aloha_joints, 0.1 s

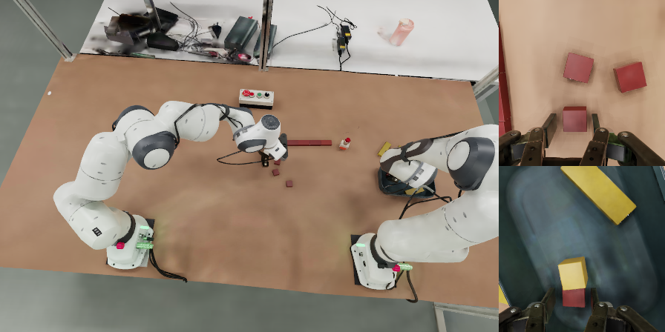R joints -5 8 -10 -163 17 178 83, 365 -648 21, 11 -5 -99, -91 40 -12, 47. L joints -40 46 -19 -95 22 136 17, 388 -35 12, 0 0 -100, -100 -9 0, 47. Camera -141 14 1178, 39 1 -92, 8 -100 2
[-0.696, 0.810, -0.337, -1.652, 0.385, 2.368, 0.289, 0.53, -0.084, 0.143, -0.166, -2.850, 0.303, 3.111, 1.454, 0.54]

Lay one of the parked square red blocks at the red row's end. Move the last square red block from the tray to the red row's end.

[-0.696, 0.810, -0.337, -1.652, 0.385, 2.368, 0.289, 0.53, -0.074, 0.140, -0.174, -2.859, 0.301, 3.116, 1.465, 0.54]
